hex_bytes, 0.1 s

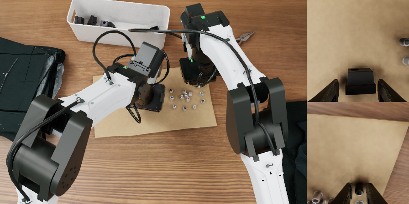R 107 889 467, 1 100 -2, 98 -1 20, 18. L -28 885 415, 16 95 28, 97 -10 -21, 42. Camera 910, -2 91 42, 100 2 0

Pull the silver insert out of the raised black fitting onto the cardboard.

7FB8017AB7FF7F9800CEC81180C7A08008008008A3
